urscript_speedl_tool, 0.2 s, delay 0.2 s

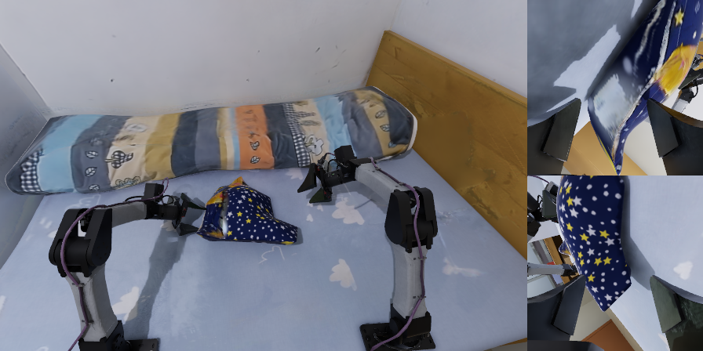R 168 698 544, -80 59 14, 60 80 3, 87. L -255 776 484, 76 58 30, 33 -74 59, 87. Camera 812, 0 73 68, 100 0 0

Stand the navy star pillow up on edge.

speedl(in_tool([0.010, 0.049, 0.108, 0.27, -0.07, 0.08]), a=5) # right
rq_move(0) # right
speedl(in_tool([-0.003, -0.014, 0.019, -0.24, -0.17, 0.41]), a=5) # left
rq_move(0) # left
